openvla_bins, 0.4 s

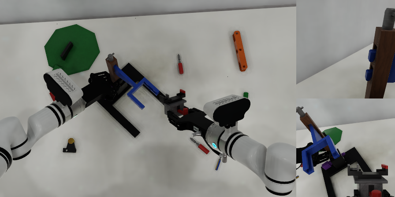R 80 38 956, -52 -30 80, 85 -25 46, 40. L -90 -56 1020, 61 -45 65, 72 67 -20, 20. Camera 1038, 0 -29 -96

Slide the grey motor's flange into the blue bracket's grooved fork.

120 132 117 179 109 113 0 128 128 128 128 128 128 0
